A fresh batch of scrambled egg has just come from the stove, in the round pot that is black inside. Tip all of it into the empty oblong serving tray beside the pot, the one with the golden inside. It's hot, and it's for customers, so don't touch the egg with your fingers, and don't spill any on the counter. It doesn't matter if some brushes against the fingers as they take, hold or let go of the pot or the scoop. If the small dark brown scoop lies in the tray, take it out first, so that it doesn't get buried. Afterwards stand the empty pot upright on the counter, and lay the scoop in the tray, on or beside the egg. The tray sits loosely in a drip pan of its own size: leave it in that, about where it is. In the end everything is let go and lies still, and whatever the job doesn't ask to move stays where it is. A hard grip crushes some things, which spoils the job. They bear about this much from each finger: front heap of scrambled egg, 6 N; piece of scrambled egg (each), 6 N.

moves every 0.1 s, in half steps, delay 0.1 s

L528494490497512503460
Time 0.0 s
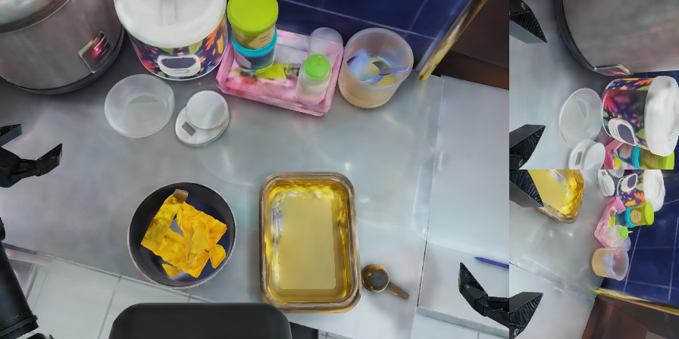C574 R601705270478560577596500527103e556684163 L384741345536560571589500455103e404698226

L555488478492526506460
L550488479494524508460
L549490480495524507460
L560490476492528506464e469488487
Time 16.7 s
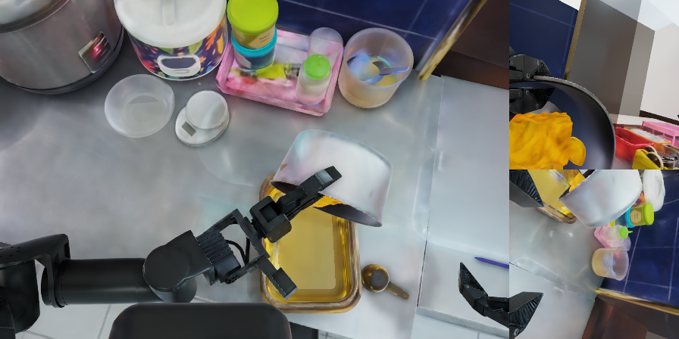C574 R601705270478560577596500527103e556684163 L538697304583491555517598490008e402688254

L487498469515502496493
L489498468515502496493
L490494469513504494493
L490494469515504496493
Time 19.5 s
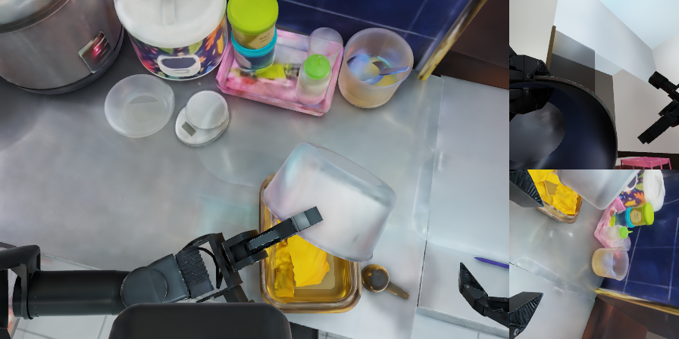C574 R601705270478560577596500527103e556684163 L527684284584459534536591522008e392685250

hold
L509484524488498507493
L517468546474496516493
L510450556471496519493
L505450556471496519493
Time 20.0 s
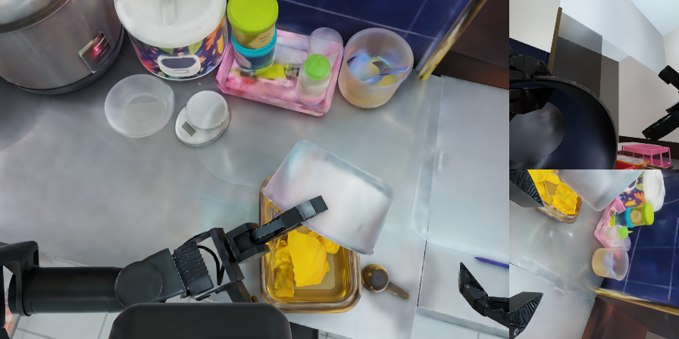C574 R601705270478560577596500527103e556684163 L530682289587472540527596510008e390683252

L499458555471498519493
L498460554470500517493
L494466552470500517493
L490468550473500517493
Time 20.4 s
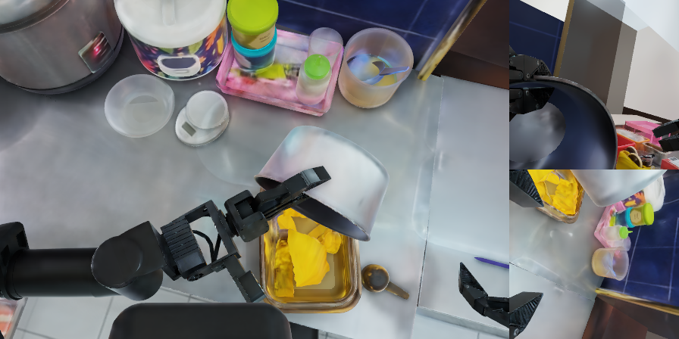C574 R601705270478560577596500527103e556684163 L530678300589496545512598485008e388678257

L484476547473500517493
L480480545473500517493e498482520
L475490542471500519493e497484515
L471498540471498519493
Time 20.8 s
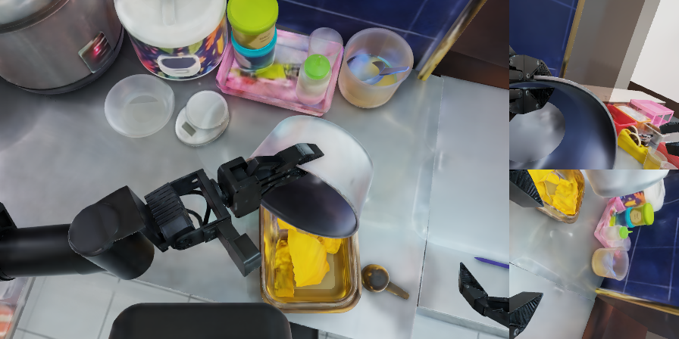C574 R601705270478560577596500527103e556684163 L526677309588520543497593463008e387673262

L464510538470500520493
L458518540470500520493
L449524542471498519493
L445528538473496517493
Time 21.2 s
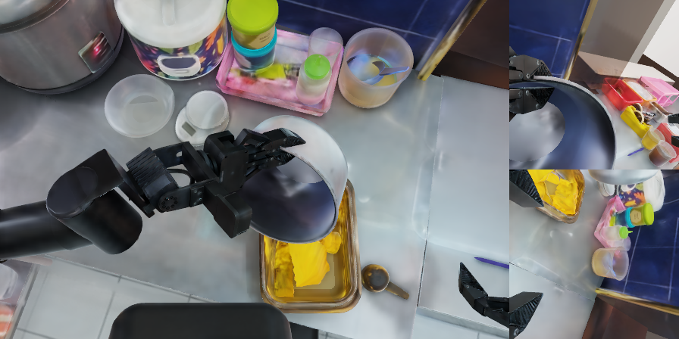C574 R601705270478560577596500527103e556684163 L519681315583543535484580442007e385669265

L443534532474496516493
L443536529474498516494
L445540525476498515494
L447542523476498515494
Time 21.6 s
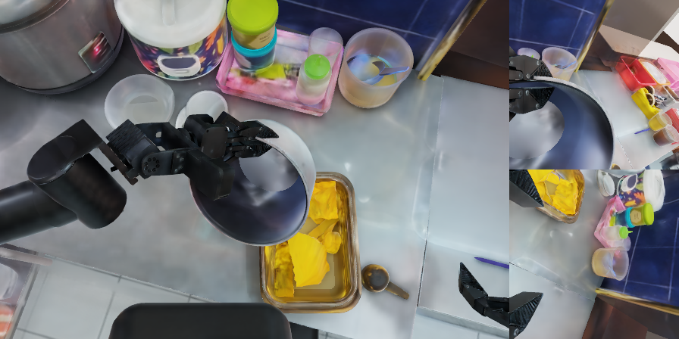C574 R601705270478560577596500527103e556684163 L508690320576559527477564427007e383665266

L449546517476500515494
L450546515479500512494e497500497
L451548512479498512494e498504494
L451554507479498512494
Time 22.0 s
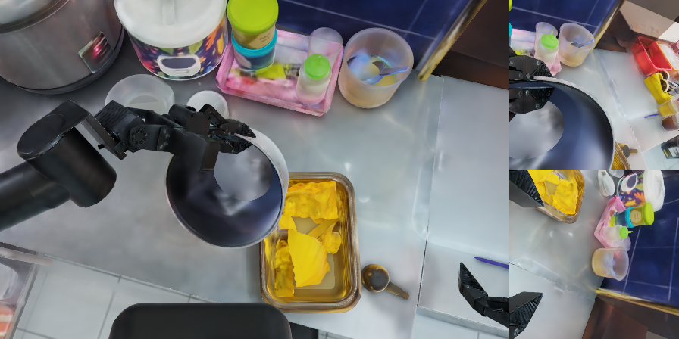C574 R601705270478560577596500527103e556684163 L497700324570570517472549417007e381663266

L454554501479500512494
L454558501478500511494
L457558499476500512494
L459560495477500514494
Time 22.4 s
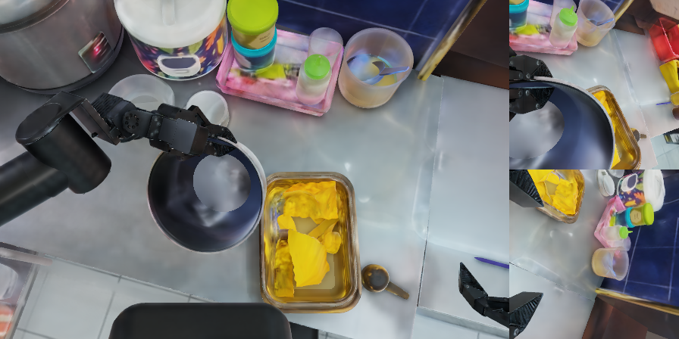C574 R601705270478560577596500527103e556684163 L489710324564576508469536412007e381664265

L465558490478502511494
L467560486478502511494
L469562484478500511494
L472562482479500509494
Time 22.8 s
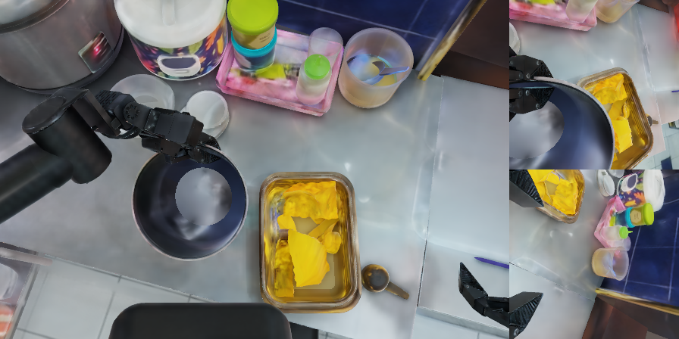C574 R601705270478560577596500527103e556684163 L480724323556583495467517407007e383664266

L473562480479502509494
L474564478478502511494
L478566479479502509494e528526503
L483566483481502508494e531528503
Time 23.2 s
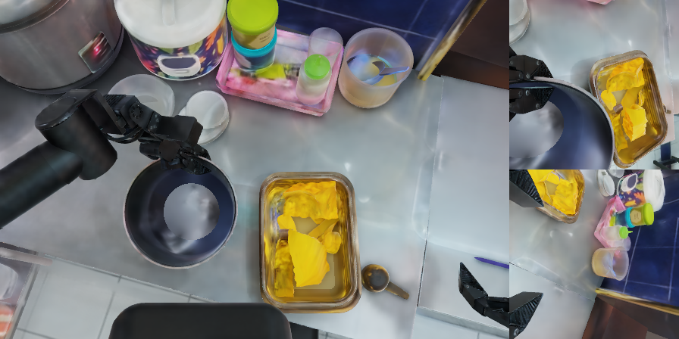C574 R601705270478560577596500527103e556684163 L474738320549586484466502406007e386667267

L489566481479500507494
L490560482482500507493
L496540485488500505493
L497532487490500503493
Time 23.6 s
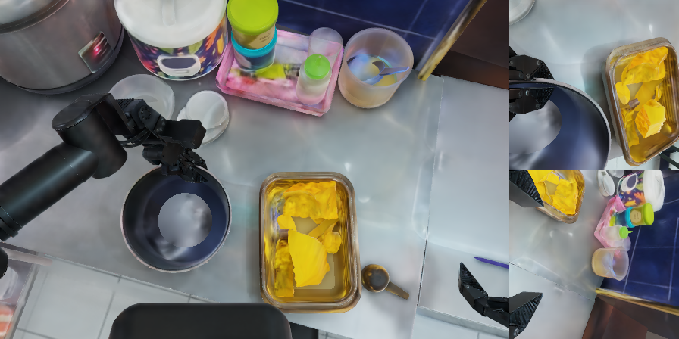C574 R601705270478560577596500527103e556684163 L471749318545586476467491406007e392671268

L497530487491502502493
L497520490493502501493
L501516492
L502518493
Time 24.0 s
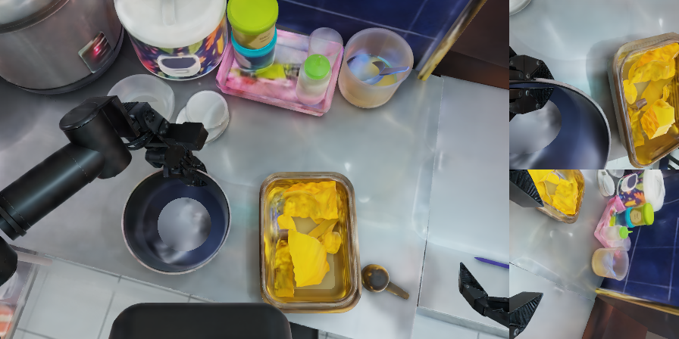C574 R601705270478560577596500527103e556684163 L471755318543586473467487406007e395672269

L501518492
L501516492
L501516492
L500514490
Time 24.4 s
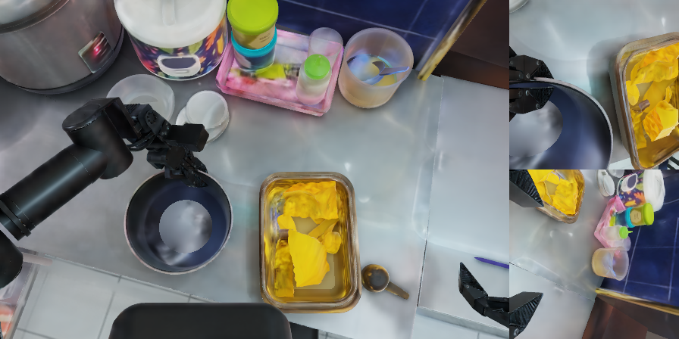C574 R601705270478560577596500527103e556684163 L471758318543586472467486407007e397673269

L498514491
L498516491
L498514491
L498510491
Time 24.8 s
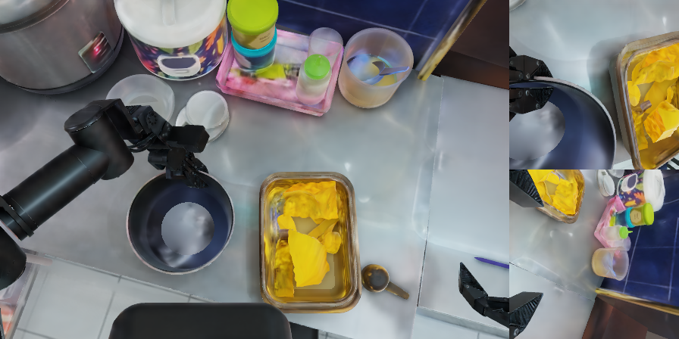C574 R601705270478560577596500527103e556684163 L471760318544585472467486407007e397674269

L497508490
L497508490
L497510490
L495510491
L495508491
L497508490
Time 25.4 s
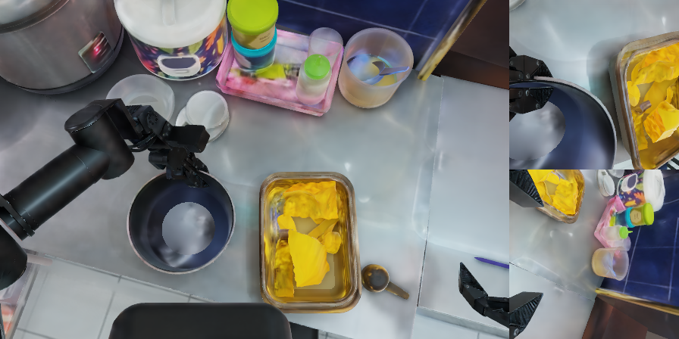C574 R601705270478560577596500527103e556684163 L471760318544585472466487407007e398674269

L497508490
L495508491
L495508491
L495508491
L495508491
L498504494498500501524
L500500500500500500524
L500498500500500500520
L502496499499500498507
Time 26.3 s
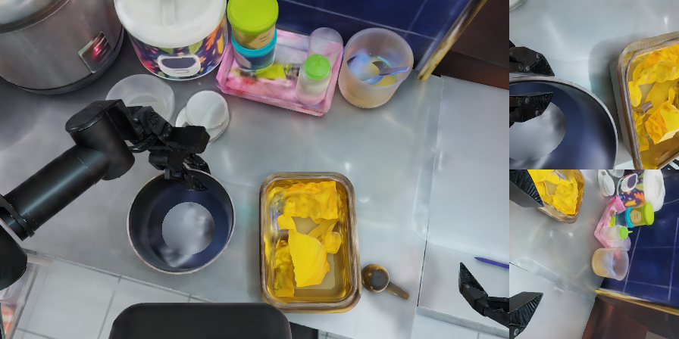C574 R601705270478560577596500527103e556684163 L471761318543586472467487407023e398674269

L501468502
L501438507
L500422516
L498422517
